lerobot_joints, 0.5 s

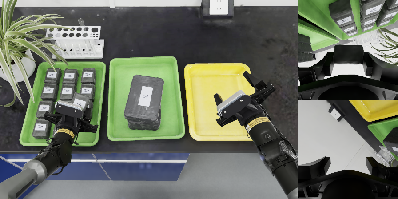R joints 14 62 -39 -21 0 -18, 342 -215 293, 93 22 -29, -36 70 -61, 85. L joints -14 80 -23 -29 -25 38, 345 257 137, 88 -1 -48, 16 95 28, 53. Camera -25 6 896, 48 1 -88, 2 -100 -1
{"right_j1.pos": 14.2, "right_j2.pos": 62.0, "right_j3.pos": -39.2, "right_j4.pos": -21.5, "right_j5.pos": 0.4, "right_j6.pos": -17.9, "right_grip.pos": 99, "left_j1.pos": -14.1, "left_j2.pos": 80.2, "left_j3.pos": -22.7, "left_j4.pos": -28.9, "left_j5.pos": -24.6, "left_j6.pos": 38.2, "left_grip.pos": 62}

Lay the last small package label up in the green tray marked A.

{"right_j1.pos": 7.0, "right_j2.pos": 50.2, "right_j3.pos": -29.2, "right_j4.pos": -10.1, "right_j5.pos": 8.9, "right_j6.pos": -10.6, "right_grip.pos": 99, "left_j1.pos": -15.0, "left_j2.pos": 80.1, "left_j3.pos": -16.0, "left_j4.pos": -36.1, "left_j5.pos": -20.3, "left_j6.pos": 25.0, "left_grip.pos": 15}
